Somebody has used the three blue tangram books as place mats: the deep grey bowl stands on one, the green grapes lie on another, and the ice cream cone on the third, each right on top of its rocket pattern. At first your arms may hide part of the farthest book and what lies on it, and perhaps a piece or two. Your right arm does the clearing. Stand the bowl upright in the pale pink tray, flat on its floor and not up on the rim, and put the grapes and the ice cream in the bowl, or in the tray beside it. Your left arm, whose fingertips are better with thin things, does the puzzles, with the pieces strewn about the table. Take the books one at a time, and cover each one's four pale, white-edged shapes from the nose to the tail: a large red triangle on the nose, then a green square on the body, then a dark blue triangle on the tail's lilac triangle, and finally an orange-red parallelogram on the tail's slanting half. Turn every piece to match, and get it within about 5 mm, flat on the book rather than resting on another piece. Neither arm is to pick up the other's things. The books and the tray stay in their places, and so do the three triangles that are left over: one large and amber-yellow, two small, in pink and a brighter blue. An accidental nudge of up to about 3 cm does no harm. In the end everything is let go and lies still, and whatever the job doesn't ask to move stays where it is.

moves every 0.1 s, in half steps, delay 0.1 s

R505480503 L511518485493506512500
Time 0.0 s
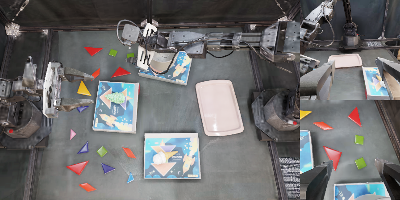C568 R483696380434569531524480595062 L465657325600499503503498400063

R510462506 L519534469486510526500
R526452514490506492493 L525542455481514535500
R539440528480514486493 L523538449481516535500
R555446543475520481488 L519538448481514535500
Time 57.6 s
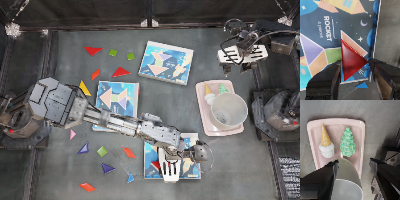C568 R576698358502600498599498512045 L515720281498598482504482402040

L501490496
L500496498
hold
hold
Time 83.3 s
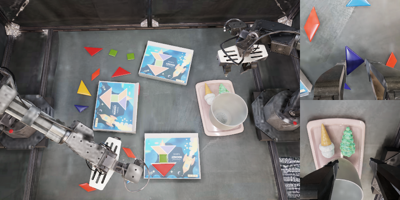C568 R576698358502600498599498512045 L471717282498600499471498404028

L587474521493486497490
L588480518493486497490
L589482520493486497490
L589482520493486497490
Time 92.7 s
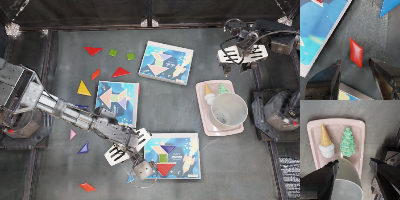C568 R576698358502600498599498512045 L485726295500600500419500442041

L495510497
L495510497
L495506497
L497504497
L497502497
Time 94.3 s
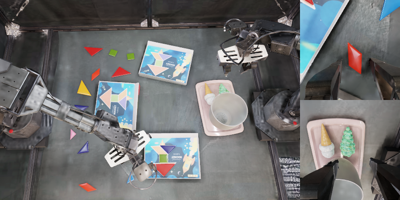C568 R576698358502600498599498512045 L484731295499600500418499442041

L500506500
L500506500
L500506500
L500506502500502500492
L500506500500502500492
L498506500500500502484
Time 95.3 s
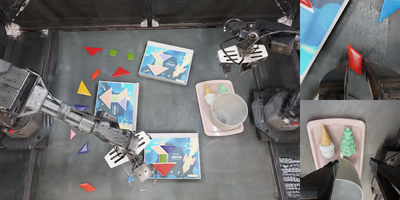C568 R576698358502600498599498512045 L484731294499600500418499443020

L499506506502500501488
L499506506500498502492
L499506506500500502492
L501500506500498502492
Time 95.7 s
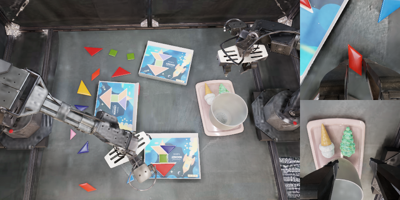C568 R576698358502600498599498512045 L484731294499600500418499443020

L503496503
L503474503
L505452503
L526416504503492493490
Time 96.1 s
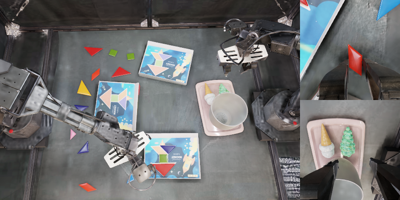C568 R576698358502600498599498512045 L482730295496600501418497443020

L548386503507484484490
L571406504507482484490
L587434502507486484490
L593460503505488486490
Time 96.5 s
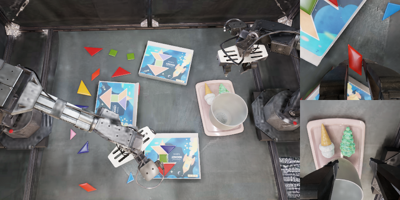C568 R576698358502600498599498512045 L492717295502600505423505436020

L567478507504490491490
L561490508504488493490
L562494510504488491490
L562498510504488491490
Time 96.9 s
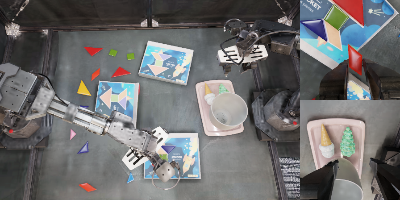C568 R576698358502600498599498512045 L502717294505600508426509433020

L554496510502490491490
L548492511502492491490
L533488511501494494490
L525492509501494494490
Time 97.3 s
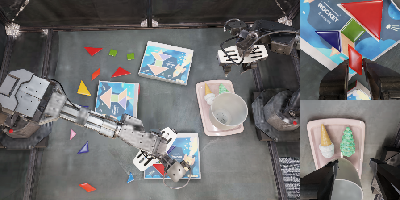C568 R576698358502600498599498512045 L508719295507599510429512431020

L518496508499496496490
L518500506
L518500506499496494490
L518500508499496494490
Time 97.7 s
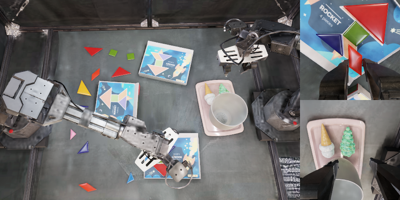C568 R576698358502600498599498512045 L509721295506599510429512430020

L518500508499496494490
L514496507
L512490509
L511486510
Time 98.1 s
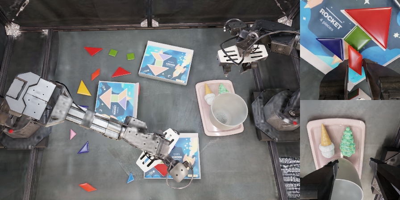C568 R576698358502600498599498512045 L510723295507599510430512430020

L511486510
L511486510
L511486510
L510486506
L509488502
L506490501
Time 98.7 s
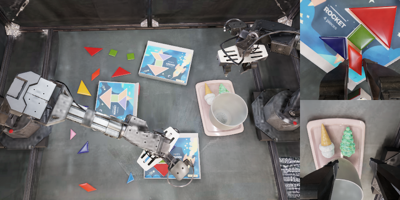C568 R576698358502600498599498512045 L510723296508599510431513429020

L504492499
L502494500
L502494500
L502494500
L500494500
L500494500
L500494500
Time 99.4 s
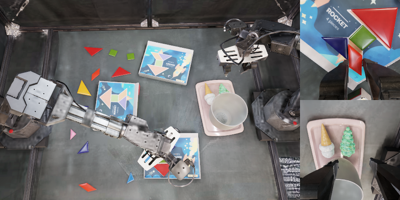C568 R576698358502600498599498512045 L511722296508599510431513429020

hold
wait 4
L498506499
L500510498
L498516499
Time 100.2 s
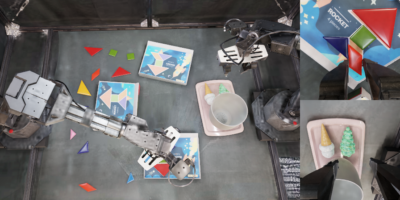C568 R576698358502600498599498512045 L511721296509599510431513429020

L498518499
L495520497
L494522499
L494522499
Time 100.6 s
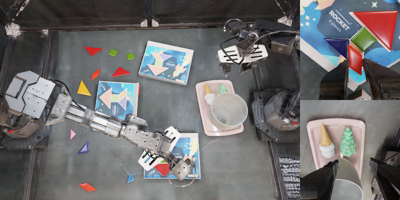C568 R576698358502600498599498512045 L512721296510599509431514429020

L494520499
L492520500
L492520500
L492520500
L494518499
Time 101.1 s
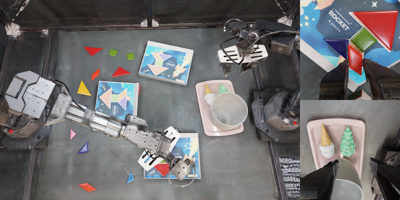C568 R576698358502600498599498512045 L512722296510599509431514429020

L496512499
L498508499
L498504499
hold
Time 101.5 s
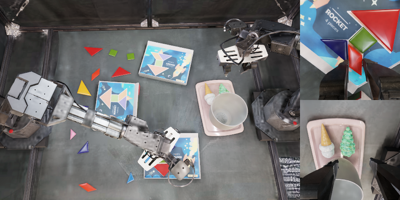C568 R576698358502600498599498512045 L511724296509599510431513429020

hold
hold
L500500500500498500514
L500500498500498500507
hold
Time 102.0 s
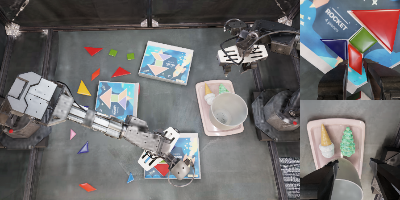C568 R576698358502600498599498512045 L511724296509599510432513428025

hold
hold
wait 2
L504494499
L504488499
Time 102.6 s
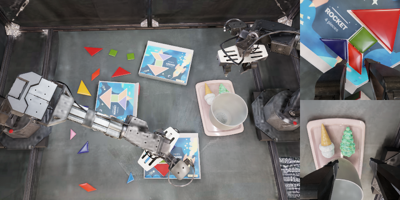C568 R576698358502600498599498512045 L511724296508599510432513428027

L504468501
L503450505
L492444528497492497509
L486442553494482493509
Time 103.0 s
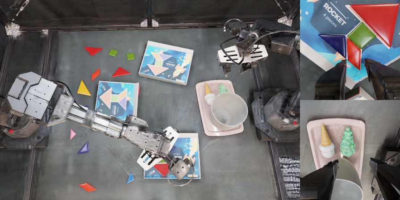C568 R576698358502600498599498512045 L509722297506599511432512428028

L478452573495476495505
L472466584495472495510
L470478583493472497510
L467484580493474497506
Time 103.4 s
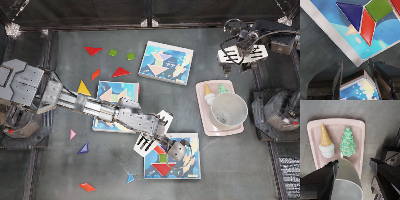C568 R576698358502600498599498512045 L504716309505599509444510418043

L477486559495480497500
L475486561497480495509
L472488566495478497509
L468486575495476497506
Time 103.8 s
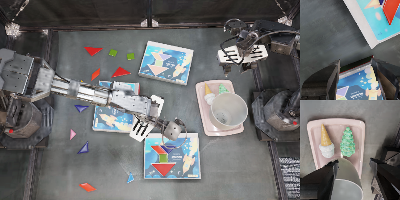C568 R576698358502600498599498512045 L499716320504600507454508412051

L476488565497480497500
L476488565497478497510
L472490566495478497509
L466490576495474497505
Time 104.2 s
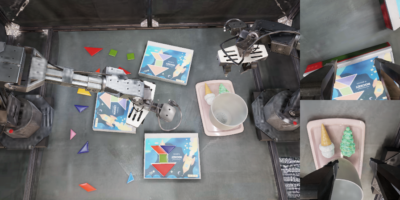C568 R576698358502600498599498512045 L495716330503600506464507407058

L474492564497480497500
L474492564498480499500
L470492565498478499500
L464492576496476499500
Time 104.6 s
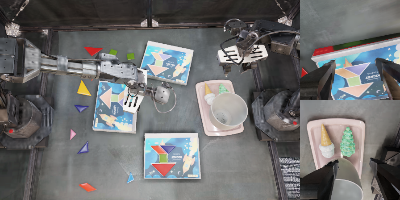C568 R576698358502600498599498512045 L489716341502600505476505403061

L472490564498480499500
L472492564498480499500
L470492565498480499500
L464492576496476499500
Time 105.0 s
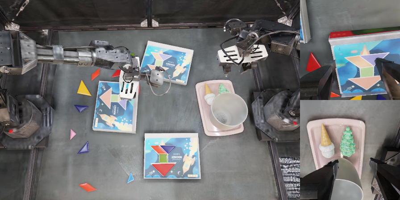C568 R576698358502600498599498512045 L484716353501600503491503400061

L469494563498480499500
L469494563498480499500
L470494565498480500500
L464492576498476500500
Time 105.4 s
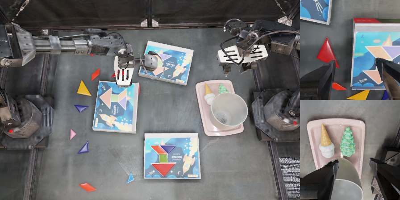C568 R576698358502600498599498512045 L479716362500600502502502400061

L472494564498482500500
L481512552498482499500
L487528540498482499500
L490534537498482499500
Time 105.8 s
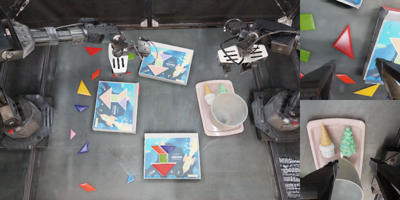C568 R576698358502600498599498512045 L474717373499600500515500401061

L487534534498482500500
L488530527499486502500
L493518516498492500500
L496516511
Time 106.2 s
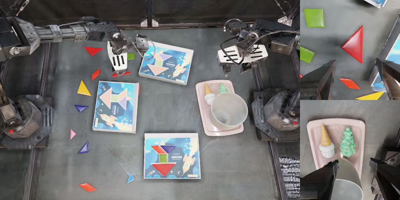C568 R576698358502600498599498512045 L472722377499600499523500403061

L499518506
L497522507
L497524503
L495522503
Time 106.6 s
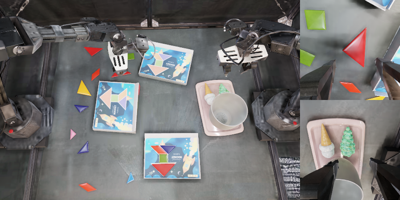C568 R576698358502600498599498512045 L472724377499600499523500403061

L495524503
L495518503
L495512503
L495508503
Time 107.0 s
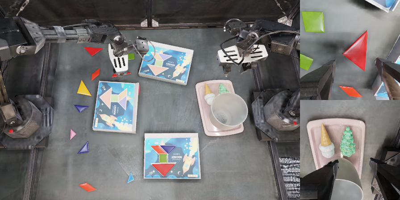C568 R576698358502600498599498512045 L473726377500600499523500403061

L495506503
L495506503
L495506503
L494506501
L496502501
hold
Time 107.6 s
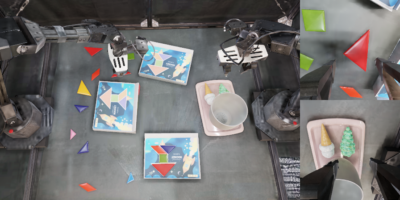C568 R576698358502600498599498512045 L472727378499600499524499403061

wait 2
L504508499502504500500
L508514498502506500500
L506518499
L504516499
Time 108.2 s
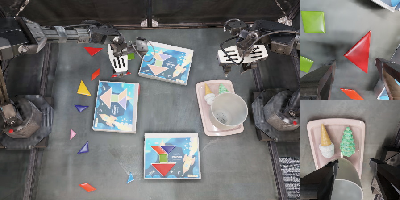C568 R576698358502600498599498512045 L472728378500600499523499403061

L503514497
L501512498
L501508498
L501506498
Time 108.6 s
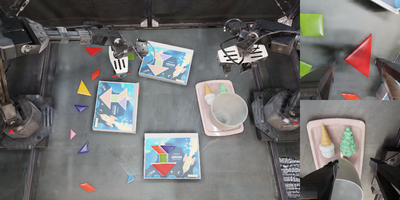C568 R576698358502600498599498512045 L472731378500600499523500403061

L501504496
L501504496
L501504496500502502492
L501504496500502502492
L503504495500502500484
L501504498500502500484
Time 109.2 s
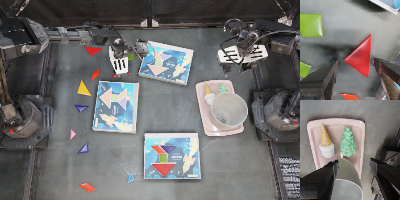C568 R576698358502600498599498512045 L472731378500600499522500403052

L500504500500502502484
L498504500500502502484
L498504500500500502484
L498504500500500502492
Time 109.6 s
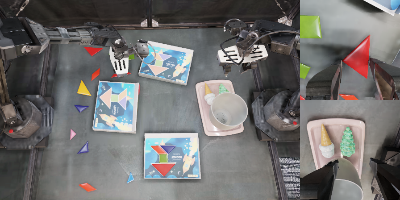C568 R576698358502600498599498512045 L473731378500600499522500402040

L498504500500500502492
L500500500500500502492
L500494502
L500474502
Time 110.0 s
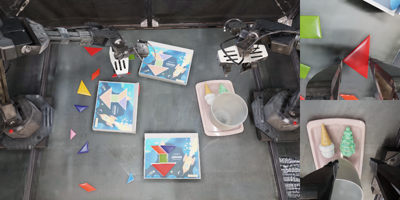C568 R576698358502600498599498512045 L473731378499600500521500402040

L502452501
L505434503500482500490
L509422504504466499490
L506424492504458501490
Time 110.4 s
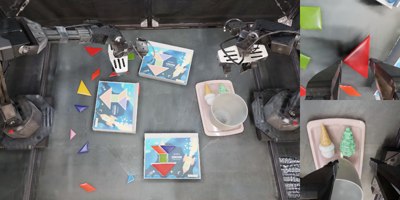C568 R576698358502600498599498512045 L471726377496600498528499404040

L501426479504456501490
L497442460507456503490
L495454450507456503490
L486474440505458503490
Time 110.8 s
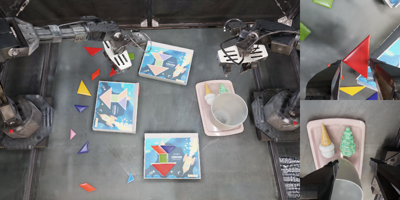C568 R576698358502600498599498512045 L470718373492600498555503416040

L481482437505458503490
L479486437507458504490
L480486439507458504490
L480488439507458504490
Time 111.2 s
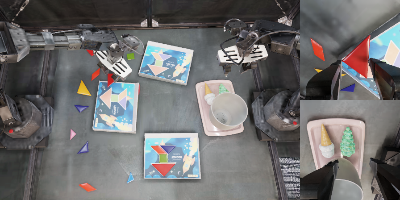C568 R576698358502600498599498512045 L466716361488599499578509438040

L479488437507458504490
L481492443507458504490
L482496449507464504490
L486498464507474503490
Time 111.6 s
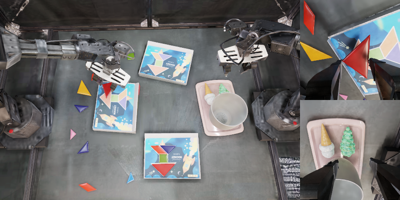C568 R576698358502600498599498512045 L462717351485599499591514462040

L490504474505476503490
L494508483507476503490
L494510485505476503490
L495512487505482503490
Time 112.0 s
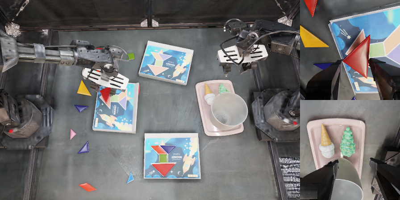C568 R576698358502600498599498512045 L461718347483599500596516477040

L496514491505480505490
L497516495505478505490
L497518497505476505490
L497516497503480505490
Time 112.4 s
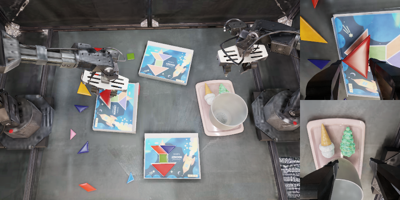C568 R576698358502600498599498512045 L461720347482598500598518489040

L497510497503490503490
L497504497
L497500497
hold
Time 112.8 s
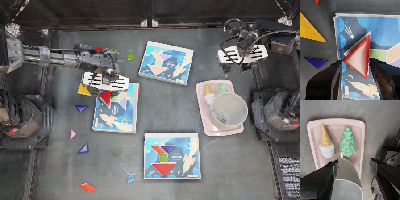C568 R576698358502600498599498512045 L460722347481598500598519496040

hold
hold
hold
hold
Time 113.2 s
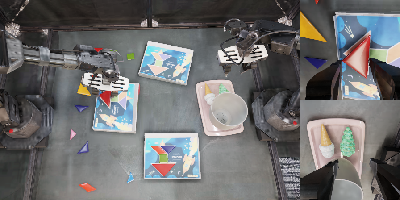C568 R576698358502600498599498512045 L460722346481598500598519496040

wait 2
L500506502
L499512502500498500490
L499514502
L500514502
L500510502
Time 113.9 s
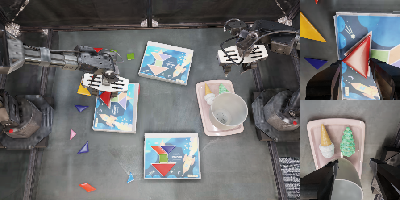C568 R576698358502600498599498512045 L460723346480598501598520496040

L499506502
L500504502
L500504502
L500504502
hold
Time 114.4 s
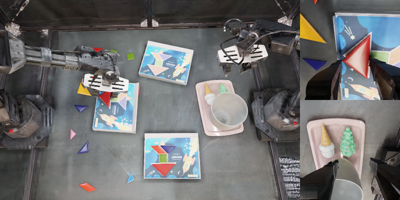C568 R576698358502600498599498512045 L460724346480598500598520496040

hold
hold
L500500500500498500514
L500500500500498500508
L500500502500500500505
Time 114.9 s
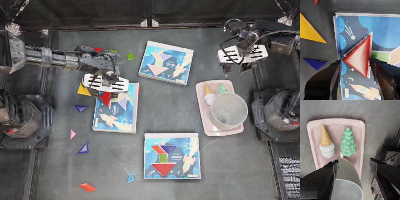C568 R576698358502600498599498512045 L460724346480598500598520497047

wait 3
L504496501
L504492501
L506472507
L507452511
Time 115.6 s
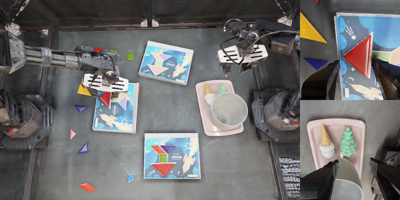C568 R576698358502600498599498512045 L460723346479598500598521497047

L507448539499504496500
L511450563498508490500
L510458580499510488500
L511466584499510488500
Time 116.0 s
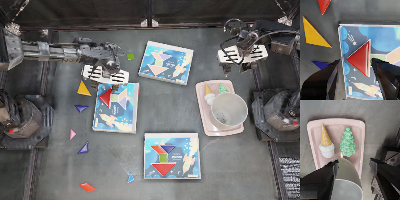C568 R576698358502600498599498512045 L460718353480598499598520493047

L514474585499512488500
L513480589500510490500
L509488566500506492500
L509488566500508492505
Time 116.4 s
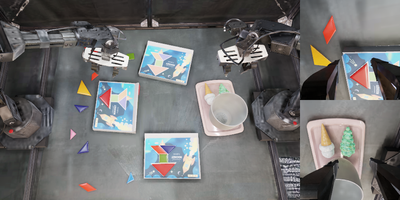C568 R576698358502600498599498512045 L461715369486599499598514486047

L510486571500512492505
L512486586500512490500
L508486568500506492500
L510486568500506492500
